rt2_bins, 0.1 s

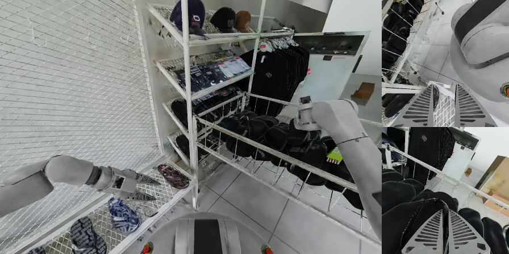R 565 -512 422, 71 -52 -47, -37 -85 38, 10. L 278 208 268, 34 -58 -74, -81 22 -54, 49. Base. Camera -127 24 814, 86 5 -51, 4 -100 -4

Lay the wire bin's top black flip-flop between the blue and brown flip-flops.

0 129 134 144 135 120 135 255 131 127 126 128 127 128 178 128 128 128
